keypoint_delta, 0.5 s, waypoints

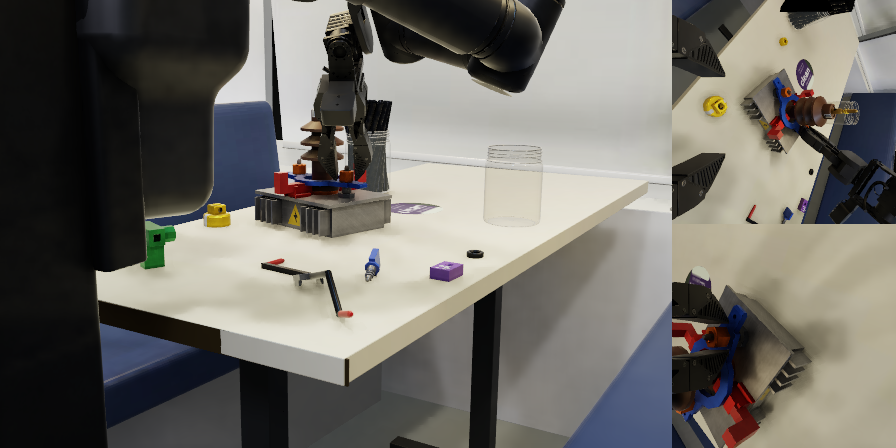R 18 190 1342, 7 86 50, -99 0 13, 31. L -311 93 1375, 79 61 5, 6 0 -100, 84. Camera 297, 0 21 98, 100 0 0

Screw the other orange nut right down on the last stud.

R535499504442501521433501462 L500500500500500496499500505
